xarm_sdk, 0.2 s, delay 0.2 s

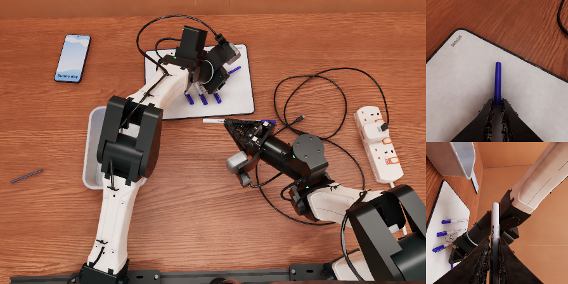R 322 -20 175, 60 80 -5, 7 1 100, 8. L 543 -22 18, 34 -59 -73, -86 -52 1, 7. Camera 7 24 905, 35 -1 -93, -3 -100 0
right.set_servo_cartesian([322.4, -20.3, 174.7, 93.1, -3.1, 143.0])
right.set_gripper_position(74)
left.set_servo_cartesian([543.0, -22.3, 18.0, 178.9, -43.0, -58.1])
left.set_gripper_position(62)

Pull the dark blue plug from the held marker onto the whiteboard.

right.set_servo_cartesian([322.5, -20.3, 174.8, 93.0, -3.1, 143.0])
right.set_gripper_position(17)
left.set_servo_cartesian([542.6, -22.2, 21.4, 179.1, -43.1, -58.2])
left.set_gripper_position(176)
